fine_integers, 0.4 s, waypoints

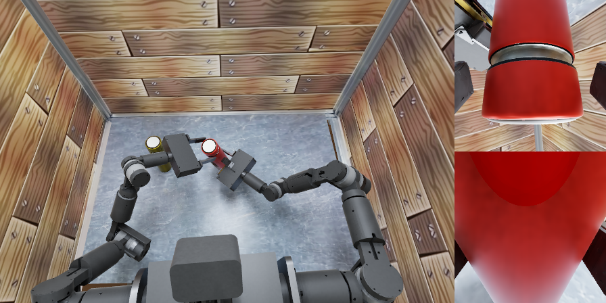R 544 -22 111, 72 63 -28, 69 -67 27, 65. L 517 17 229, 38 -81 -45, 92 38 9, 86. Camera 7 -35 1117, 49 -3 -87, -7 -100 -1
54376,-2179,11080,-20406,-11262,-17036,6540,51699,1709,22861,12143,17075,-6386,8600

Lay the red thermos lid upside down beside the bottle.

54332,-2214,10984,-20377,-10184,-16320,5229,51896,1429,22627,9617,15703,-7289,8600
